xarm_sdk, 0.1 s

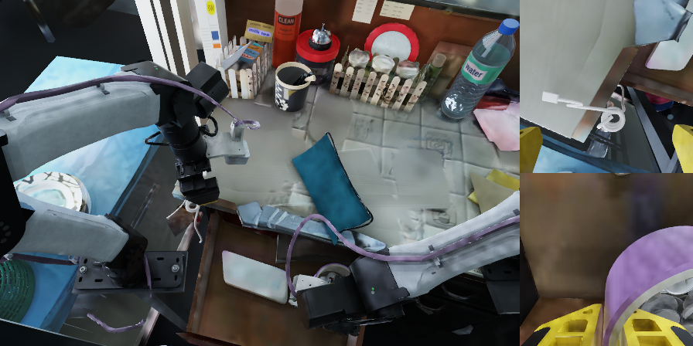R -73 -1 -47, 4 6 -100, 95 -30 2, 10. L 162 255 103, 3 -16 -99, -98 -20 0, 91. Camera -190 165 651, 54 -3 -84, -3 -100 2
right.set_servo_cartesian([-73.2, -0.6, -47.3, 178.9, -3.9, 72.5])
right.set_gripper_position(87)
left.set_servo_cartesian([161.6, 254.7, 102.7, 179.8, -9.1, -78.2])
left.set_gripper_position(820)

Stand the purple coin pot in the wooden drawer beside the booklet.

right.set_servo_cartesian([-62.6, -3.3, -89.7, 179.0, -4.4, 72.1])
right.set_gripper_position(0)
left.set_gripper_position(823)
